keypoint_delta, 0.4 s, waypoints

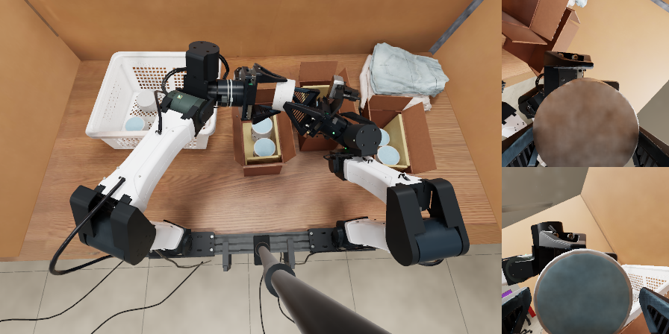R 92 462 337, -86 -33 39, 19 50 84, 90. L 64 453 337, 98 18 8, 12 -86 50, 72. Camera 790, 0 94 34, 100 0 0

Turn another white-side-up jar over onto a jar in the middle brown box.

R500502501499498501502504507 L500500500495535480505465520
